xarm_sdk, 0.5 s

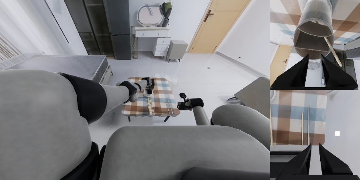R 438 -353 98, 43 0 -90, 0 -100 0, 22. L 683 -86 179, 70 -13 -70, 6 99 -13, 36. Base. Camera 64 59 730, 69 1 -73, 0 -100 -1
right.set_servo_cartesian([438.1, -352.8, 97.6, 179.9, -25.3, 0.3])
right.set_gripper_position(206)
left.set_servo_cartesian([682.5, -86.0, 178.9, -169.7, 44.3, -176.1])
left.set_gripper_position(340)
base.move(0.0, 0.0, 0.0)

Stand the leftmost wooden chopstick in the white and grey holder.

right.set_servo_cartesian([438.3, -352.9, 97.3, 179.9, -25.4, 0.3])
right.set_gripper_position(211)
left.set_servo_cartesian([662.5, -97.7, 201.9, -169.2, 43.8, -176.6])
left.set_gripper_position(342)
base.move(0.0, 0.0, -0.1)
